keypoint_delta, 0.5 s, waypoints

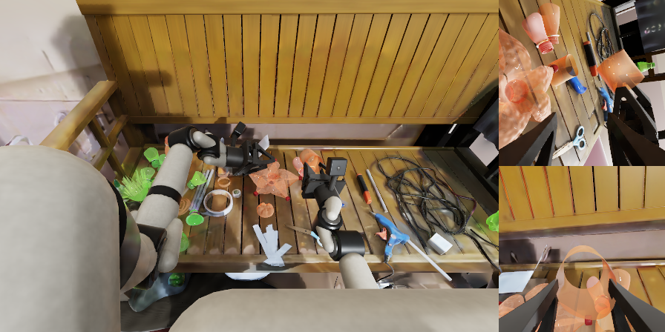R 180 506 488, -13 2 99, 98 13 12, 42. L 50 508 506, 89 40 21, 44 -85 -28, 44. Base. Camera 657, 0 72 70, 100 0 0

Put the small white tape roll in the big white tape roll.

R572456535510633463497634450 L474495504459604459426562501 B500500500
